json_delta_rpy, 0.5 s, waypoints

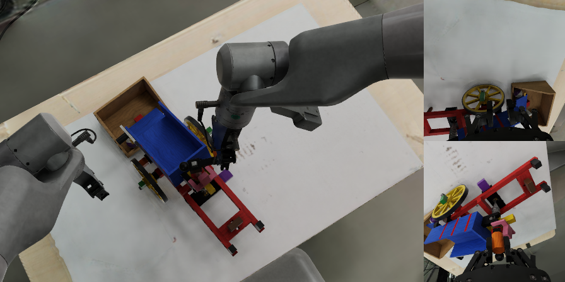R 390 -69 235, -6 22 -97, -92 36 14, 17. L 476 147 190, 3 -7 -100, 99 17 1, 21. Camera 189 64 1038, 27 -16 -95, -51 -86 0

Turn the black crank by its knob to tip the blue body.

{"right": {"position": {"x": -30.8, "y": 50.9, "z": 4.4}, "rotation": {"roll": -0.4, "pitch": 0.7, "yaw": 0.3}, "grip": 0.03}, "left": {"position": {"x": 0.1, "y": 0.0, "z": 0.0}, "grip": 0.29}}
